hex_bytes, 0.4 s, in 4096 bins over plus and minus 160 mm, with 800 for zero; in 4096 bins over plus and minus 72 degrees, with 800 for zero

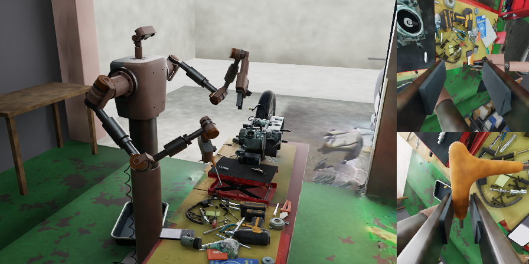R 33 742 1630, 1 86 50, 26 48 -84, 18. L 217 512 1813, -16 82 -55, -26 -57 -78, 41. Camera 1049, 0 34 94, 100 0 0

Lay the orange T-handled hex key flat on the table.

360AC3A4F6A570C5ECF1E8047E87F08008008007D7
